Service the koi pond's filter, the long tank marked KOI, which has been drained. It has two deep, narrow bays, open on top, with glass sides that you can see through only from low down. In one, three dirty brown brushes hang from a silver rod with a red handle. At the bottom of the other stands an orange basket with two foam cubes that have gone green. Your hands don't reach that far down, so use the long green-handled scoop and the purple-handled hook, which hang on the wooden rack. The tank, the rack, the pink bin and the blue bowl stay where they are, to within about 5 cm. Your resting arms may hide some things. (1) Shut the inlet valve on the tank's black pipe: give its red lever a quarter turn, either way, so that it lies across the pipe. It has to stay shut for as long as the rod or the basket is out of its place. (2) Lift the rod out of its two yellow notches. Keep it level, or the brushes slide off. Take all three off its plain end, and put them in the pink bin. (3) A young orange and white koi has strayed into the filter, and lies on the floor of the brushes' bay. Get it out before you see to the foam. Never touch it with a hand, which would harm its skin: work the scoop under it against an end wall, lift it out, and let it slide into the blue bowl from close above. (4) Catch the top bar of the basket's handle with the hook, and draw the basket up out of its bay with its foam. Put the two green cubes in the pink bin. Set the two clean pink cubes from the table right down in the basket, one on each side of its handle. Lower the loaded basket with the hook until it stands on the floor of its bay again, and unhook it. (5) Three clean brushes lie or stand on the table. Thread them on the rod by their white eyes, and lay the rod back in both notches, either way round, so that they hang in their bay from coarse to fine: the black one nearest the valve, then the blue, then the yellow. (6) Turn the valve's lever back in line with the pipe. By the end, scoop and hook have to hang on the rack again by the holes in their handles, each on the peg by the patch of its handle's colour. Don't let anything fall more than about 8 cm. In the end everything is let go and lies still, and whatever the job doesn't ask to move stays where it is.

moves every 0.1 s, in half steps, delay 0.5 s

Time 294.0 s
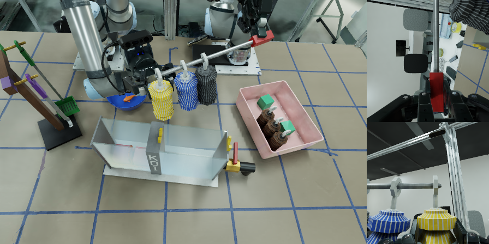C560 R495593321539466414410504457053 L552575350512534407488594532020

R505500502
hold
hold
hold
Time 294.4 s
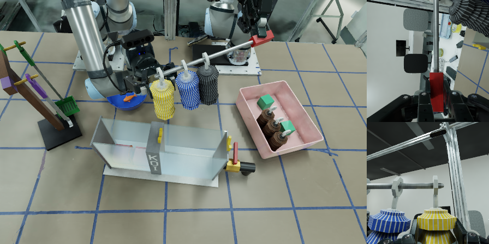C560 R496593322539466414410504457053 L552575350512534407488594532020

hold
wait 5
R510498505
R520498510
R520498510
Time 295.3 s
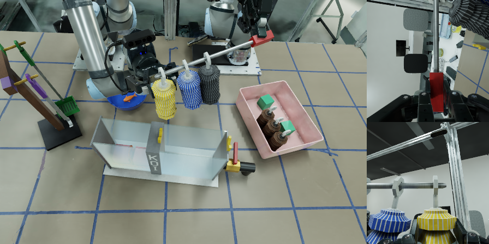C560 R497593322539466414410503458053 L552575350512534407488594532020

R528498513
R533498514
R538498516
R533500514502498499490
R533500516
R535500515
R538500518
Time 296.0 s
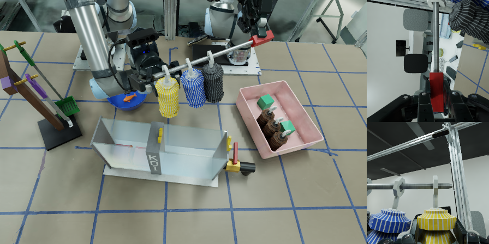C560 R499593323539466414410503458053 L552575350512534407488594532020

R533500514
R533500514
R531498515
R517500507
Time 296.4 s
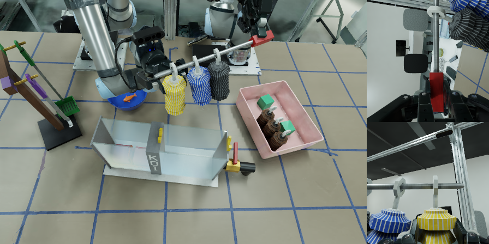C560 R503592325539466414410504457053 L552575350512534407488594532020

R504502501
R494504496
R487504492
R487504492500500500514
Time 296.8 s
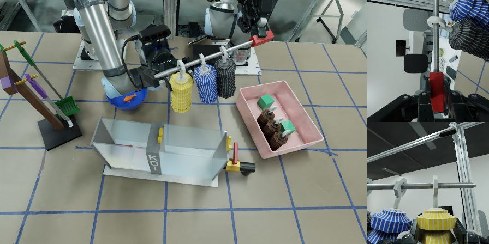C560 R508592327539466414410504457053 L552575350512534407488594532020

R490504495500500500511
R492502496500500500511
R497502499500500500511
R497502499500500500511
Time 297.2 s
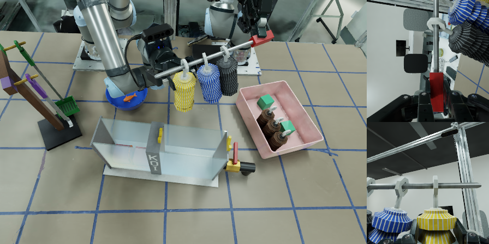C560 R508592328539466414410504457053 L552575350512534407488594532020

hold
hold
hold
hold
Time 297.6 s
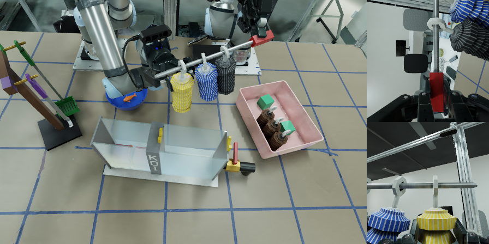C560 R507592327539466414410504457064 L552575350512534407488594532020

hold
hold
hold
hold
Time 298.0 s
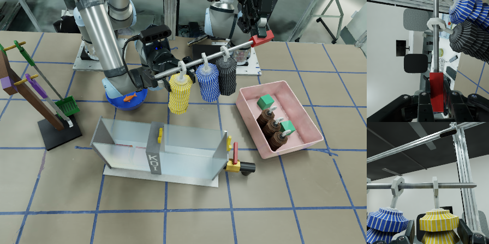C560 R507592327539466415410504457063 L552575350512534407488594532020

R495504510
R492508520
R490508525
R487506530499500498514
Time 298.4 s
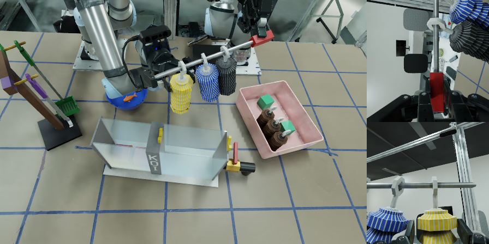C560 R507593327539466414410504457063 L552575350512534407488594532020

R485502535499500498515
R485502535499500498515
R485500535500500500515
R487500530500500500509
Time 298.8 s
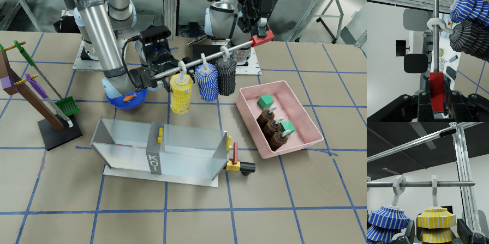C560 R506594328539467414410504457063 L552575350512534407488594532020

R485482535
R481466543
R481458543
R483456542
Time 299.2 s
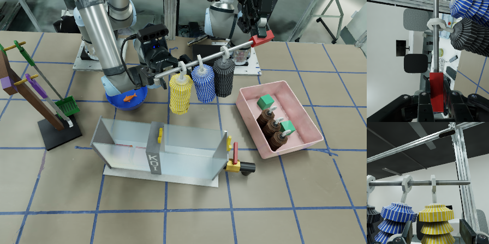C560 R505595332539467414410504457078 L552575350512534407488594532020

R487466530
R492476520
R496486512
R498492507
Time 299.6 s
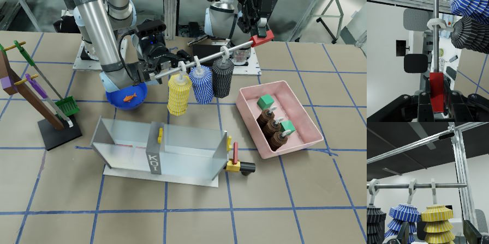C560 R503593336539467414410504457078 L552575350512534407488594532020

R499494504
R499496503
R501496502
R501496502
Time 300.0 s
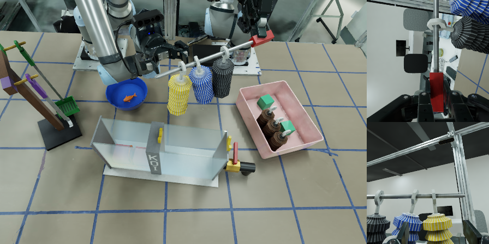C560 R501589339539467414410504457078 L552575350512534407488594532020

R501496502
R501496502
R501496502
R501496502
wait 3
L498502494500502500490
L493508479500506500490
L486518454503514501490
L480528424503522501490
L475538399503530503490
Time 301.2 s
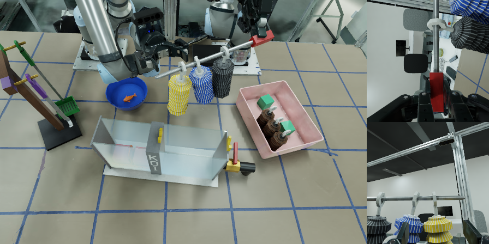C560 R501588340539467414410504457078 L552575350512534407488594532020

L475544375503536503490
L479550363502542506490
L487554356500546506490
L499554358498550507490
L510552367496550506490
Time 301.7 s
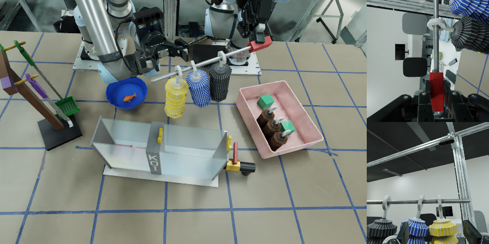C560 R501588340539466414410504457078 L549578342504535406491593534020

L521548380494548506490
L530544398492546507490
L535538418489540506490
L535530437491534505490
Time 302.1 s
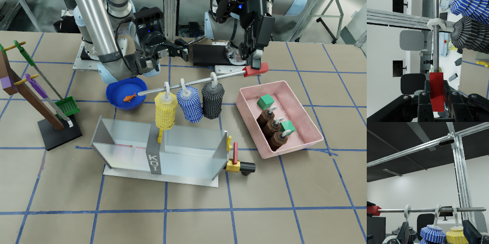C560 R501588340539466414410504457078 L547584327489536407494593537020

L530522458491524505490
L520514474494516502490
L514508485496508501490
L508504493
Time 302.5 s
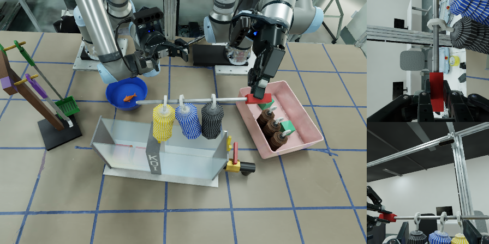C560 R501588340539466414410504457078 L550590312468532411499594535020

L505500496
L501500497
hold
hold
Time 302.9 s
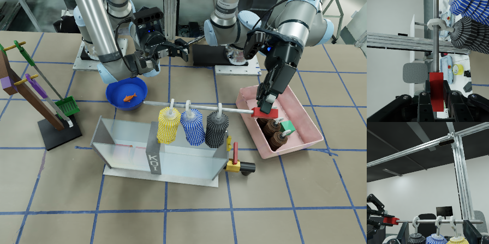C560 R501588340539466414410504457078 L553593309460530413500595532020

L506506498
L510512499500502500490
L516520498
L521526499501504502490
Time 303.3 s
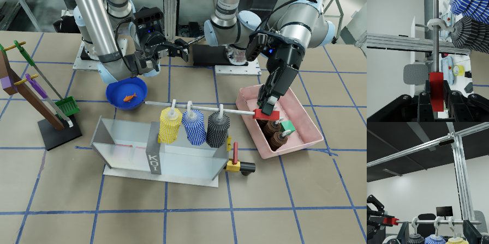C560 R501588340539466414410504457078 L553593308460529413501595532020

L519534500
L516540498
L513538500
L508540499
L504542501
L503546501
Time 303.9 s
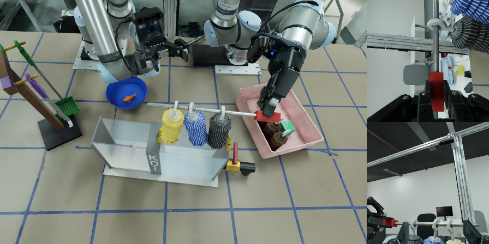C560 R501588340539466414410504457078 L555595308459529414501595532020

L503538501
L500540500
L500540500
L500544500
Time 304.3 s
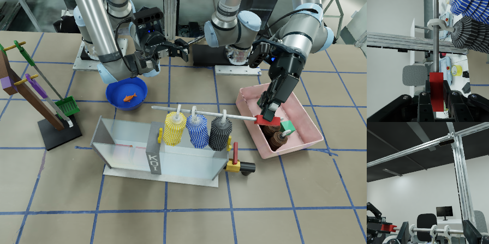C560 R501589340539466414410504457078 L556599308458529414500595532020

L498542501
L498546501
L498546501
L496550501
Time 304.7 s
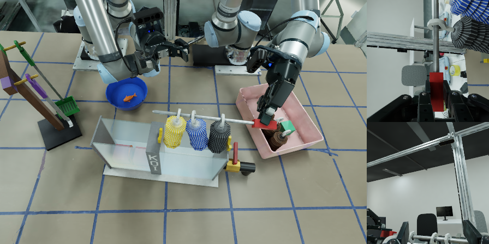C560 R501589340539466414410504457078 L556604308458529414500595532020

L496550501
L496552501
L496552501
L496552501
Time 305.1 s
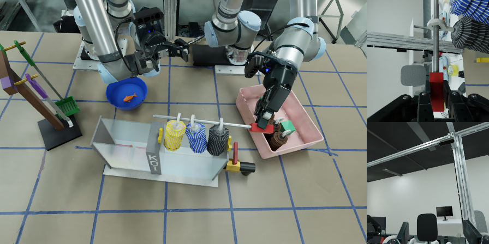C560 R501589340539466414410504457078 L556609308458529414500595532020

L494552502
L494552502
L494552502
L494552502
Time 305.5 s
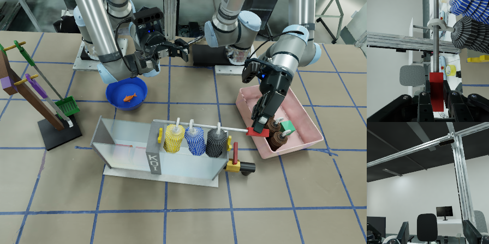C560 R501589340539467414410504457078 L556615308458529414500595532020

L496540501
L496540501
L496542501
L498536501
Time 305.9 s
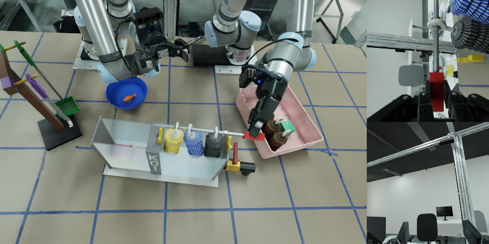C560 R501589340539467414410504457078 L556621308458529414500595532020

L499538503
L499536503
L499536503
L498536501
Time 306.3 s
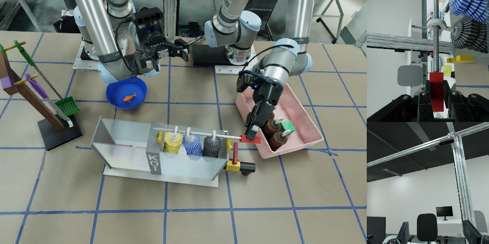C560 R501589340539467414410504457078 L555626308458529414500595532020

L498528501500500500535
L498520501500500500535
L498512501500500500535
L498508501500500500535
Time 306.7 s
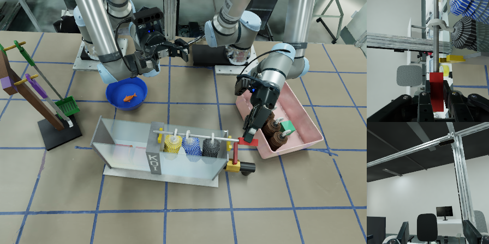C560 R501589340539467414410504457078 L555630308458529414500595532020

L499506503500500500525
L501504502501500502511
hold
hold
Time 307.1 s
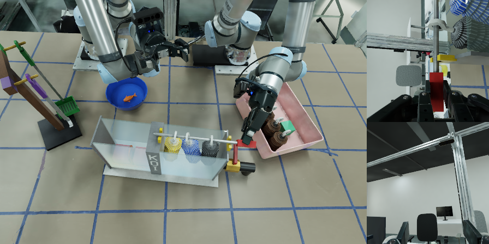C560 R501589340539467414410504457078 L555633308458529414501595531030

hold
hold
hold
hold
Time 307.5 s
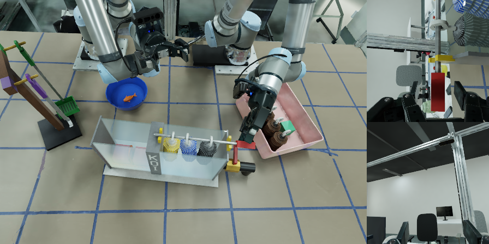C560 R501589340539467414410504457078 L555634308458529414500595531055

hold
L503496509
L509490518
L512484528
L512482528
L519468542499500498490
L526452556499500498490
L527418558502498499490
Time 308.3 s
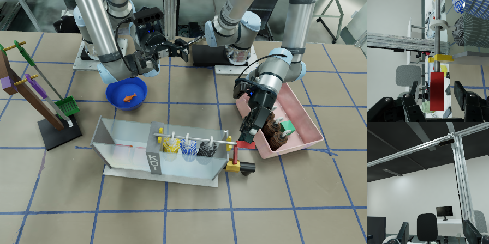C560 R501589340539467414410504457078 L555634309458529414499595532055

L526390556503494503490
L517360541510486509500
L508340529516478516500
L502326518522472520500
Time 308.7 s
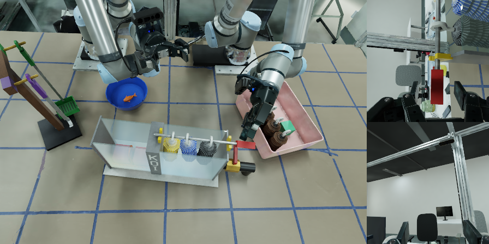C560 R501589340539467414410504457078 L557631313458529414500595532055

L500360511519476517500
L496356508519474519500
L496366506519476517500
L495366504519476517500
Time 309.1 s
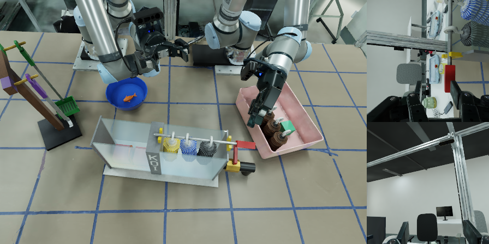C560 R501589340539467414410504457078 L560618319460530413496594535045

L495384504515478514500
L495402504513482512500
L495432504507488508500
L495456504504492505500
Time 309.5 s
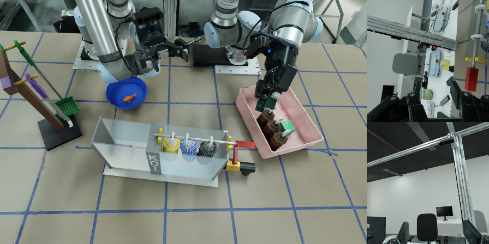C560 R501589340539467414410504457078 L560601320467535412485590542045

L497474503
L496484501
L498490501
L498492501
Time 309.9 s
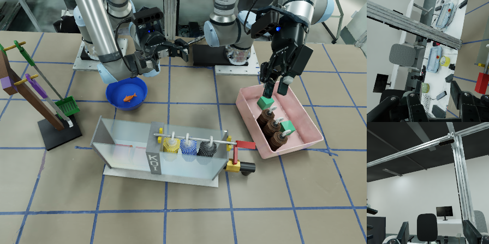C560 R501589340539467414410504457078 L560588320473539412476586546045

L498494501
L498494501
L498494501
L498496501
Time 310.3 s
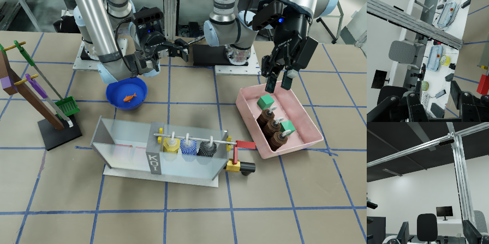C560 R501589340539467414410504457078 L560585320474540412474585546045

L498496501
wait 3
L500506500503500501500
L502522495507496508500
L503548490517490517500
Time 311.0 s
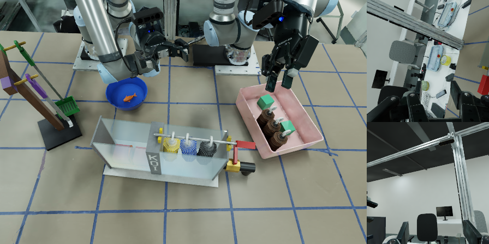C560 R501589340539467414410504457078 L560584320474540412474585546045

L507578485525482529500
L509614482537472538500
L510644481544464548500
L511672483553454553500
L511692490559448558500
L509708497564440560500
L509716507566434560500
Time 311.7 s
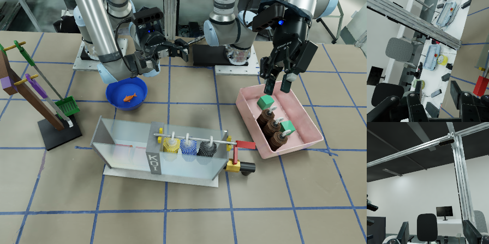C560 R501589340539467414410504457078 L560590319475544414465579550045

L506720517565430558500
L506718528563428552500
L504710537559430547500
L505696543554432540500
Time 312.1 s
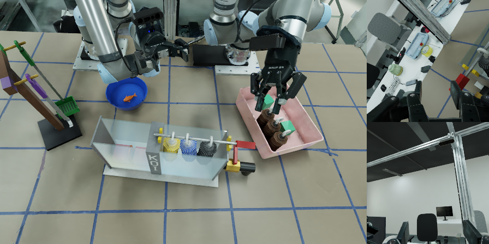C560 R501589340539467414410504457078 L562610317479557420439556556045

L503676545550436533500
L503652545543444527500
L501622540534454520500
L501590532526466514500
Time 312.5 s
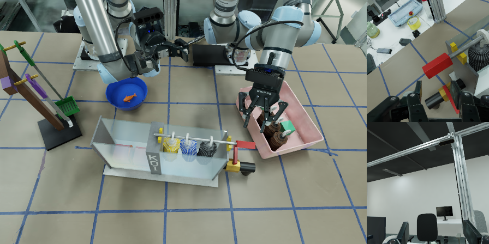C560 R501589340539467414410504457078 L562635319485572433415525546045

L500560523518478509500
L501536515510486505500
L501522508505492502500
L500514506
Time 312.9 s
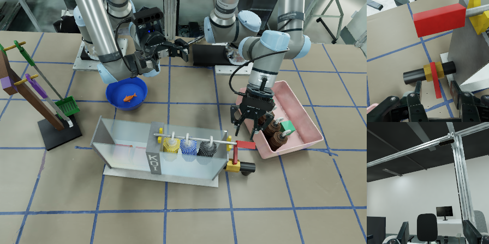C560 R501589340539467414410504457078 L563655324490583445403505525045

L499510504
L499506503
L501504502
L501504502
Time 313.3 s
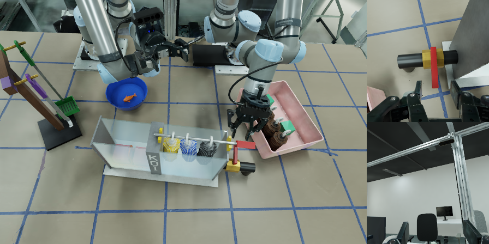C560 R501589340539467414410504457078 L563661326492586450401501516045

L501504502
L501504502
L501504502
hold
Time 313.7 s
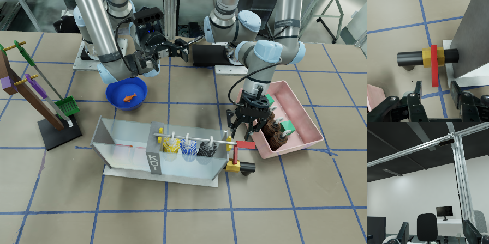C560 R501589340539467414410504457078 L563662326492586450401500515045

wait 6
L497510492
L497520486
L495528480
L494534477
L495530479
L495532479
L494534477
L495528480
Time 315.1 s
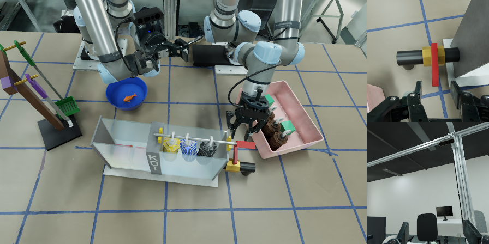C560 R501589340539467414410504457078 L563664326492586450401500515045

L495528480
L496526482
L497520486500500500475
L497514491500500500475
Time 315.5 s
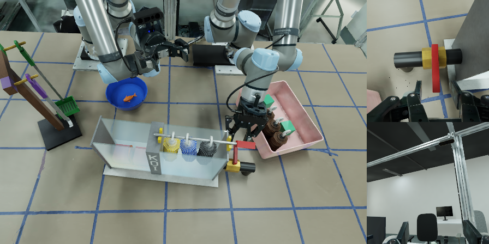C560 R501589340539467414410504457078 L562668323492586450401500515045

L498506494500500500475
L499502496
L497500497500500500489
hold
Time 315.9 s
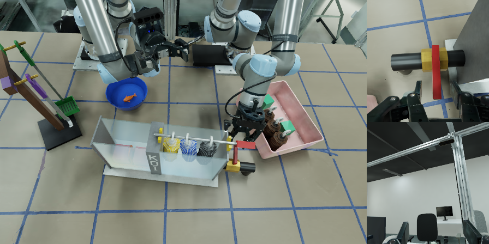C560 R501589340539467414410504457078 L562672321492586450401500515045

hold
hold
hold
hold
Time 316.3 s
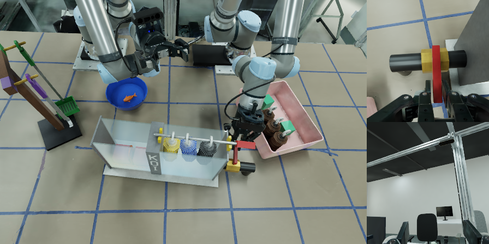C560 R501589340539467414410504457078 L562673320492586450401500515019

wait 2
L506500500500510500500
L510500499500522500500
L518500496500536500500
L523500494500548500500
L525498491499558498500
L528498488497562499500
L527496486497564499500
L526496484498566501500
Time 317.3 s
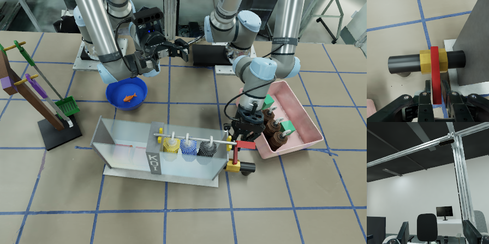C560 R501589340539467414410504457078 L562673320490587451402500520019

L526498482500566500500
L526500482500566500500
L525500481500566500500
L524500479500566500500
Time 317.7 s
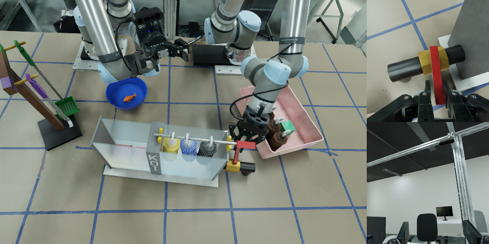C560 R501589340539467414410504457078 L565673319479587455410500543019

L522500477500566500500
L521500476500566500500
L519498474498566501500
L517498475498568501500
